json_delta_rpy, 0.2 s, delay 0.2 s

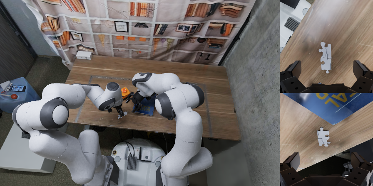R 422 84 79, -41 58 -71, -82 -57 1, 85. L 374 161 106, 3 0 -100, 83 55 3, 85. Camera -168 -22 1219, 54 3 -84, 6 -100 1

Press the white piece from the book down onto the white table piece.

{"right": {"position": {"x": 0.4, "y": -0.1, "z": -0.3}}}
